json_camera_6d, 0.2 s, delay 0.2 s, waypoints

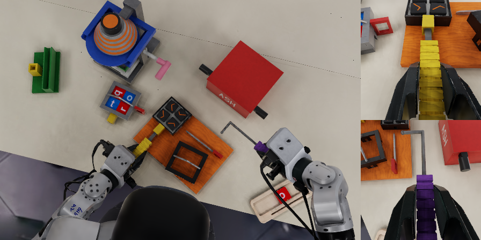R 180 64 805, -51 -30 80, 69 -70 18, 18. L -97 74 896, 56 -53 64, 76 64 -14, 20. Camera 911, 0 -23 -97
{"right": {"position": [0.180, 0.064, 0.805], "rotation": [-0.507, -0.651, -0.565, 0.693, -0.697, 0.183], "gripper": 0.018}, "left": {"position": [-0.097, 0.074, 0.896], "rotation": [0.334, -0.559, -0.759, 0.756, 0.640, -0.139], "gripper": 0.020}}

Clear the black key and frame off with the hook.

{"right": {"position": [0.230, 0.054, 0.807], "rotation": [-0.368, -0.729, -0.577, 0.838, -0.529, 0.133], "gripper": 0.004}, "left": {"position": [-0.097, 0.074, 0.896], "rotation": [0.329, -0.565, -0.756, 0.756, 0.638, -0.148], "gripper": 0.006}}
